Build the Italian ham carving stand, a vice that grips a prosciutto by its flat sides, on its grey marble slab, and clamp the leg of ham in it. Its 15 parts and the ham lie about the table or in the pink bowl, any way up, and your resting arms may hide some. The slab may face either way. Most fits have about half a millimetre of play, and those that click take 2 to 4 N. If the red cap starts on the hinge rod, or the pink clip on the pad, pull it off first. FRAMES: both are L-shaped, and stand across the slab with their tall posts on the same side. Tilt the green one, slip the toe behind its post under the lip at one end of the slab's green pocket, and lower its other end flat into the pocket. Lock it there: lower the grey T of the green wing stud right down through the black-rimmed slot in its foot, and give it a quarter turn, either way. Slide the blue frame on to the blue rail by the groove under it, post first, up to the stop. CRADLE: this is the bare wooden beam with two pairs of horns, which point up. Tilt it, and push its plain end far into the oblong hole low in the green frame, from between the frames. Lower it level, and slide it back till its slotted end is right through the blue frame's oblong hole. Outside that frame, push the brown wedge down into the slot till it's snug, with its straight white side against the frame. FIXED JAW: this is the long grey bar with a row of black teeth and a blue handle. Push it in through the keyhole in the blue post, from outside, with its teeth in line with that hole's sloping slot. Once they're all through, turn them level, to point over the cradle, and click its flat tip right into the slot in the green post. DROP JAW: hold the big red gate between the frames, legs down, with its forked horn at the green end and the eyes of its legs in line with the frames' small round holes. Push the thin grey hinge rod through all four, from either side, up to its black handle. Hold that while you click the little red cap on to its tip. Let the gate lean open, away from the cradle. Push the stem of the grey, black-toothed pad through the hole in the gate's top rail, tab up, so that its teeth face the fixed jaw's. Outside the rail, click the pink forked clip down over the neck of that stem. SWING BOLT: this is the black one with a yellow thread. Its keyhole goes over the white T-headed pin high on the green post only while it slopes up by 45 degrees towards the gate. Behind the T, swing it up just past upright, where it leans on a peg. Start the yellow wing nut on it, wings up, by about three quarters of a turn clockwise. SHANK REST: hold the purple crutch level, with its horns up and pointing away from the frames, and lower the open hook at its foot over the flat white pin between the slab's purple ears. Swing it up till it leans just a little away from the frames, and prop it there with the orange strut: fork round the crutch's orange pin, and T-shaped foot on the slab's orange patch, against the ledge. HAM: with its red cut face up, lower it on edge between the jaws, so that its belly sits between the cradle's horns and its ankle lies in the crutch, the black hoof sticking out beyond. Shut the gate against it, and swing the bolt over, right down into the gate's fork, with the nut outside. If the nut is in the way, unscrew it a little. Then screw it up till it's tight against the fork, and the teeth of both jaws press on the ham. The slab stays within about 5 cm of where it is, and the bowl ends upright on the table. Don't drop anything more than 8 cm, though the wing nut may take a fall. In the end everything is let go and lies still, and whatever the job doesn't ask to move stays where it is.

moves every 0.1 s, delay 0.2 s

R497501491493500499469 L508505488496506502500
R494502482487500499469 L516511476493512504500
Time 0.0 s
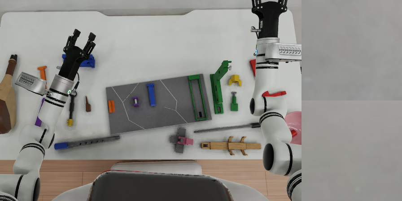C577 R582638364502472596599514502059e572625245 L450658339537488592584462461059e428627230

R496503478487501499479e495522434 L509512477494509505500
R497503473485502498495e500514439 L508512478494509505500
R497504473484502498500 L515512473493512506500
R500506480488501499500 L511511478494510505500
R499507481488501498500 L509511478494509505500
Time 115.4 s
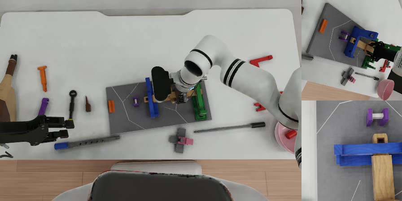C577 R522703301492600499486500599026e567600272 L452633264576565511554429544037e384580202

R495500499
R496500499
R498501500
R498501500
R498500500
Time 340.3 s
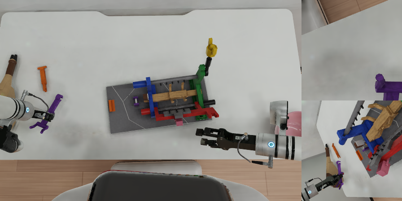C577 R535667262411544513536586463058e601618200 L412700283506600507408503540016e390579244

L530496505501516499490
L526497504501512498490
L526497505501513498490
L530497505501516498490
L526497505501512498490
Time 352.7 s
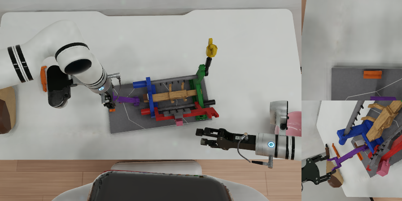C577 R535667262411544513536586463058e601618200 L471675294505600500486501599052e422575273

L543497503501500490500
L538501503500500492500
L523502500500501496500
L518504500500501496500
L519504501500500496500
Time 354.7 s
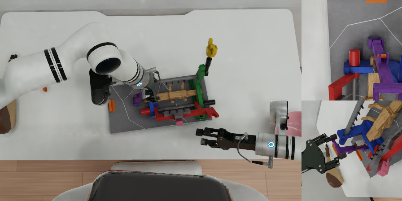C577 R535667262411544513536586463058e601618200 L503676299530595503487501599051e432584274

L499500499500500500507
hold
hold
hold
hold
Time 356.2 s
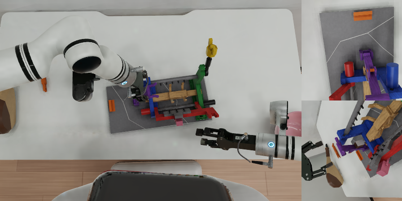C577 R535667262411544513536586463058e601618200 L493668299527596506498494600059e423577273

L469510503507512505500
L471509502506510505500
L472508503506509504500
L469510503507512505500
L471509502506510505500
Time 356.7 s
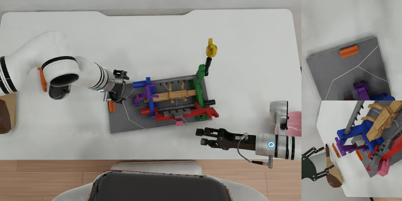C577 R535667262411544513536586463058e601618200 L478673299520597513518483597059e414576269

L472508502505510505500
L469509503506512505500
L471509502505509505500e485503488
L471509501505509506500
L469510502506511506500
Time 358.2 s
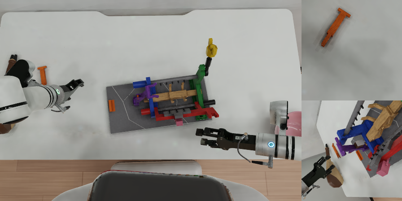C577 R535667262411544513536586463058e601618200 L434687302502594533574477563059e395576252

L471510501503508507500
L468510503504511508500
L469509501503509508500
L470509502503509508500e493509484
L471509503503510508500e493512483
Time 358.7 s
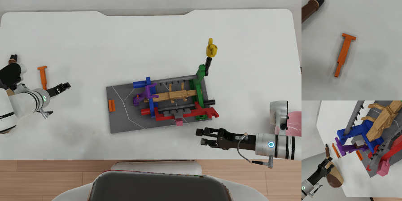C577 R535667262411544513536586463058e601618200 L419692303496592539587484546059e391579246

L471511500503507507500
L485507499502504504500
L490504501501504503500
L489504502501505504500
L486505502501504504500
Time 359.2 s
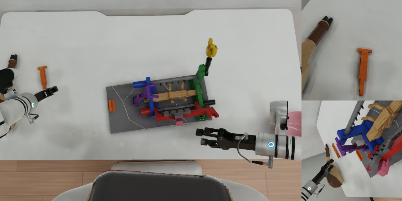C577 R535667262411544513536586463058e601618200 L407695303491590544594493533059e389582239

L489505501501504503500
L492503501501503502500e498507492
L493503500501503502500e498507492
L493504499501501502500
L493504500500502502500
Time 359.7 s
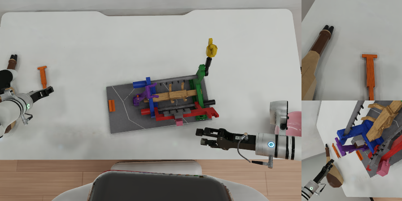C577 R535667262411544513536586463058e601618200 L401697304489588546597498526059e388584237

L494503501500502502500
L495501501
hold
hold
hold
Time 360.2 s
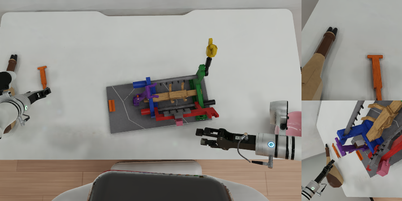C577 R535667262411544513536586463058e601618200 L398698304488588547597501524059e388585237

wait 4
L498505512500500500472
L496511523501500499472
L496513529501500499481
L498514526
L500508519
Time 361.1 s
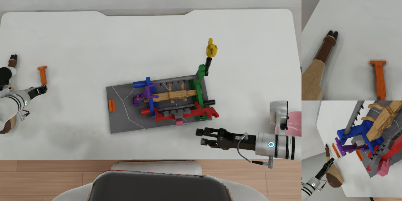C577 R535667262411544513536586463058e601618200 L396701309488587547597501524033e390587240

L501508515e508511506
L499510511e508513504
L499511509
L500510507
L502505508
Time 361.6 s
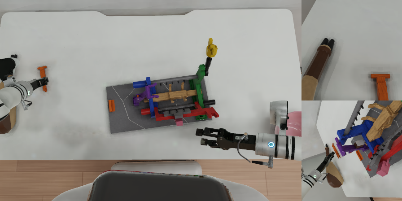C577 R535667262411544513536586463058e601618200 L395706317488587547597501523031e396591246

L501505505
L500506504e504509498
L501505503e502509496
L501506501
L498507501
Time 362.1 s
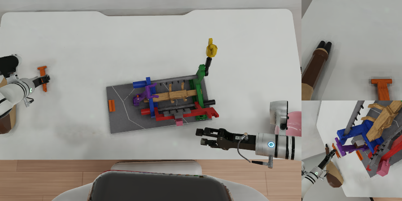C577 R535667262411544513536586463058e601618200 L395709321488587548598501522031e399594249

L500505503
L502502503e501505497
Le499504495
L499501498
L498501497
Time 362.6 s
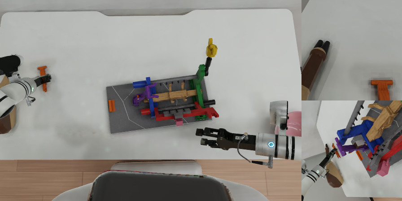C577 R535667262411544513536586463058e601618200 L395711322488587548597501522031e400597249

hold
hold
L500500500500501499470
L500500500500501499470
L499498502501499500482
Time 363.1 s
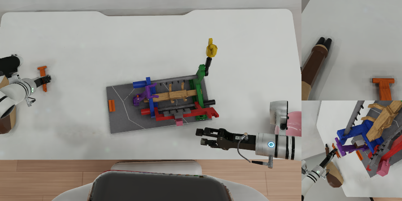C577 R535667262411544513536586463058e601618200 L395712321489588547597500523025e400597248

L500499502501500500487
L501502497499501500487
L501501498499500500487
L501498502
L501499501
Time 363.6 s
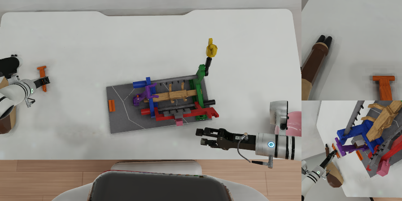C577 R535667262411544513536586463058e601618200 L394712320489588547597500523015e400597248

hold
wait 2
R494498506495502496500 L505487497499497498490
R488497512490504492500 L510473495499494496490
R489495512494503492500 L507472498499495497490
R489496513493503491500 L511485493498492496490
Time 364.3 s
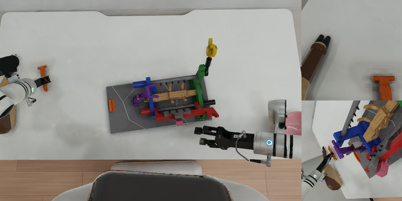C577 R533667263413547513538582456058e601618201 L397708320490588546596498526015e399595247

R485496516489505489500 L521493490496486493490
R482494519489505488500 L530497489496486491490
R482494519490505487500 L529499488496485491490
R483494520491506487500 L530499489496485491490
R482493520491506487500 L530499488495485492490
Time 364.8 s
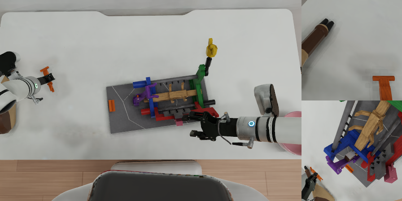C577 R525665270424564510544562435058e605616213 L406702316491591539588489547015e396591246

R482493519491506487500 L530499489495485492490
R481492520492506487500 L532499489495485492490
R480492519492507488500 L531499489495484493490
R480493519492508488500 L531499489495485493490e510512503
R480493519492509487500 L532499489495485493490e510512503
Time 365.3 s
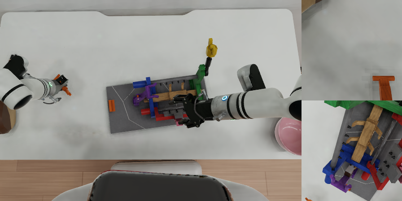C577 R517662280441581506543537418058e600614240 L420702310494595529568482572015e398594248

R480492519493509487500 L531500487495484494490
R480492519493509487500 L530500487494484495490
R480493519493509487500 L532498490495485494490
R480493519494510487500 L531498489495484494490
R480493518494511487500 L530499488494484495490
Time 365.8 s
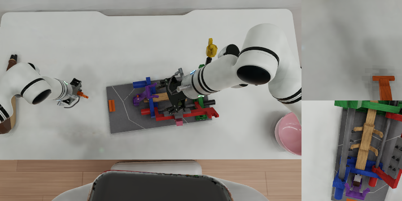C577 R508659289462592501532514406058e581604265 L434702304498598519541484590015e404599251

R480493517494511486500 L532498489494484496490
R480493517494511486500 L531498489494484496490
R487495510497506492500 L519499494497491498490
R495497503500502497500 L516500495497492498490
L517500494496490498490
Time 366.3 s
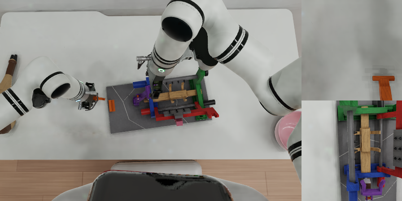C577 R499656298483599496514499401058e557590276 L448701298501600509513491599014e411603255

L520499493496490498490
L512499496498495499490
L509499497498496499490
L509499497498494499490
L510500497498495499490
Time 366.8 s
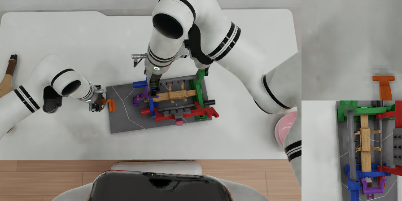C577 R498656298485599496513498401058e554589276 L455701295503600504499496600014e415604256

L509500498499496499490
L508499498499495499490
L508499498498496499490
L508499498498496499490
L506500499499497500490
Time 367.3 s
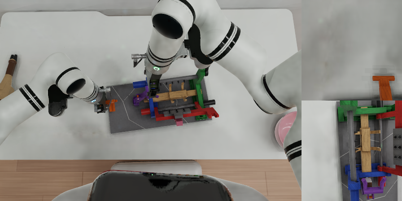C577 R498656298485599496513498401058e554589276 L459701293504600502490499599014e417605257

L503500499
hold
hold
hold
hold
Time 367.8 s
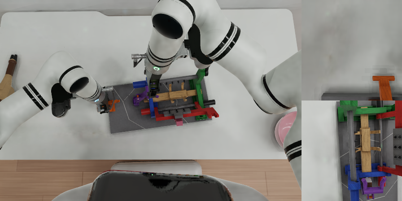C577 R498656298485599496513498401058e555589276 L460701293505600500486500599015e419606258

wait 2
R506512501
R511523501
R514530500
R511527500
R507518500
R504515500
R502515500
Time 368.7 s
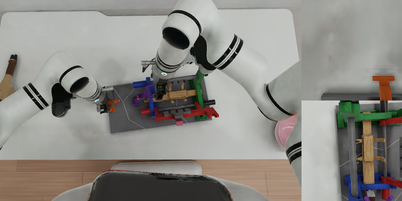C577 R503666299485599497513498401058e558595274 L460701293505600500486500599015e419606258

R502516499
R502513500
R501509500
R500508500
R499508499
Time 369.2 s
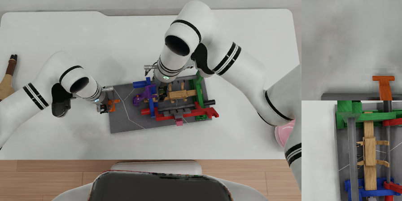C577 R504673299485599497513499401058e559598273 L460701293505600500486500599015e419606258

R500507499
R500506500
R500507500
R500506499
R500504499e504498501
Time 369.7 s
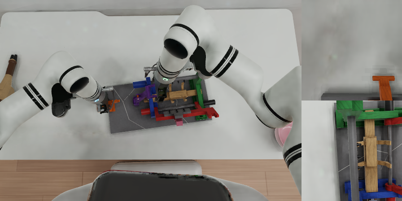C577 R504676299485599497513499401058e559600272 L460701293505600500486500599015e419606258

Re504497502
hold
R500499502
hold
hold
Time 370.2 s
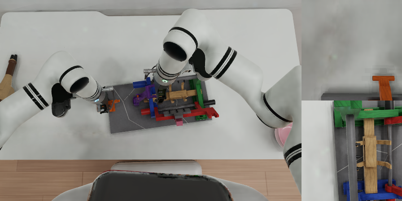C577 R504677298485599496513498401058e559600272 L460701293504600500486500599015e419606258

R500499501500500501460
R500500501500500501460
R500500500500500501460
R500500500500500500460
R500500500500500500460
hold
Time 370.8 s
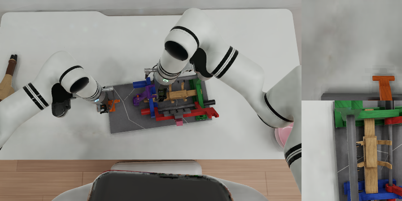C577 R504677298484599496513498401051e560599272 L460701293504600500486500599015e419606258

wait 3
R496497500500499501504
R493495499501499502500
R483491497501499505500
R475488497500499506500
R471489497499500506500
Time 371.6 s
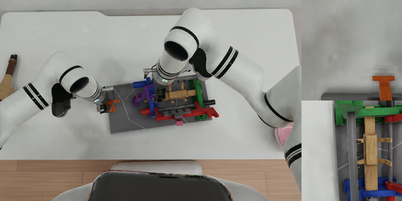C577 R502676298483598497514499401052e560599272 L460701293504600500486500599015e419606258

R471492496499500506500
R478495496499500505500
R482497496499500504500
R484499497500500503500
R485499497500499503500
